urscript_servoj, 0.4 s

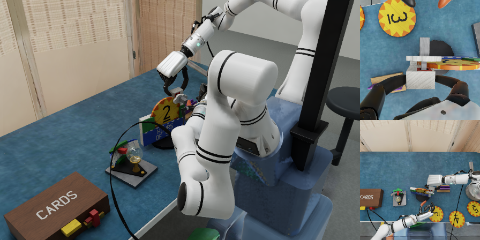R joints 79 -72 -19 -47 -128 66 56, 429 -110 180, -24 7 -97, 21 98 2, 44, tips 1 90 127, -11 129 157, -18 81 95, -35 85 84, -51 84 72. L joints -1 -127 -48 -99 -118 27 14, 323 -78 195, 88 -24 -41, -24 -97 4, 30, tips 2 90 125, 20 118 157, 26 76 99, 42 76 86, 54 81 69. Camera -267 719 762, 53 -65 -55, -77 -63 0
servoj([1.3815, -1.2644, -0.3305, -0.8282, -2.2279, 1.1488, 0.9759]) # right
rq_move(146) # right
set_thumb([0.001, 0.090, 0.127]) # right
set_index([-0.011, 0.129, 0.157]) # right
set_middle([-0.018, 0.081, 0.095]) # right
set_ring([-0.035, 0.085, 0.084]) # right
set_little([-0.051, 0.084, 0.072]) # right
servoj([-0.0172, -2.2096, -0.8392, -1.7318, -2.0534, 0.4724, 0.2389]) # left
rq_move(180) # left
set_thumb([0.002, 0.090, 0.125]) # left
set_index([0.020, 0.118, 0.157]) # left
set_middle([0.026, 0.076, 0.099]) # left
set_ring([0.042, 0.076, 0.086]) # left
set_little([0.054, 0.081, 0.069]) # left

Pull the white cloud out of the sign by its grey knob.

servoj([1.3809, -1.2727, -0.3326, -0.8077, -2.2316, 1.1614, 0.9754]) # right
rq_move(255) # right
set_index([-0.011, 0.128, 0.157]) # right
servoj([-0.0380, -2.2241, -0.8604, -1.7009, -2.0611, 0.4868, 0.2464]) # left
rq_move(166) # left
set_thumb([0.001, 0.091, 0.125]) # left
set_index([0.020, 0.117, 0.157]) # left
